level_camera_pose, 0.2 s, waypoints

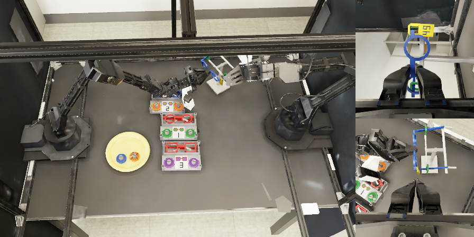R 204 927 758, -36 74 57, 85 0 53, 0. L 133 1023 851, 92 -20 35, 16 98 12, 7. Camera 1175, 0 86 52, 100 0 0
R551732440464574557585500553000 L533756463592480535516598512007

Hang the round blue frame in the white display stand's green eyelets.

R551731440 L537756466592484535513599510000
